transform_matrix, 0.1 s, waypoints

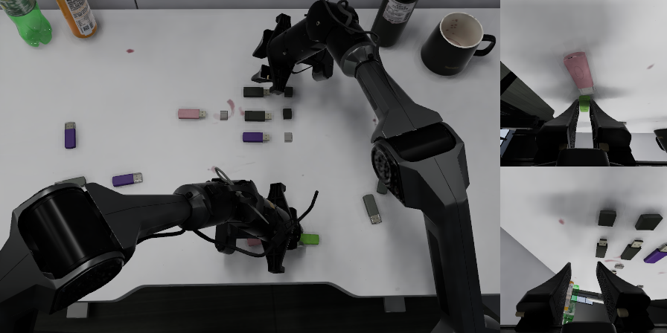R 519 -37 55, 19 48 -86, -98 9 -17, 41. L 201 -95 16, -2 -51 -86, 100 -4 0, 17. Camera 0 -1 852, 37 -2 -93, 0 -100 2
right matrix: 0.000 -0.982 0.191 0.519 -0.873 0.093 0.479 -0.037 -0.488 -0.166 -0.857 0.055; gripper: 0.041
left matrix: 0.035 0.999 -0.022 0.201 0.861 -0.042 -0.507 -0.095 -0.507 -0.001 -0.862 0.016; gripper: 0.017

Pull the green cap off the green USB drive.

right matrix: 0.004 -0.981 0.196 0.520 -0.868 0.094 0.487 -0.033 -0.496 -0.173 -0.851 0.063; gripper: 0.042
left matrix: 0.034 0.999 -0.020 0.202 0.864 -0.040 -0.503 -0.094 -0.503 0.000 -0.864 0.039; gripper: 0.009
